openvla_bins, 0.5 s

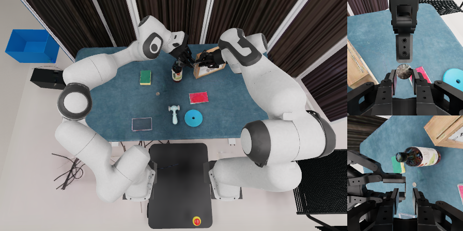R 141 -278 970, -68 5 73, 69 38 61, 21. L 98 -284 990, 69 38 61, -24 92 -30, 23. Camera 1136, -1 -30 -95

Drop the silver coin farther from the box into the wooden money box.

123 127 132 128 128 128 63 128 127 128 128 128 128 0
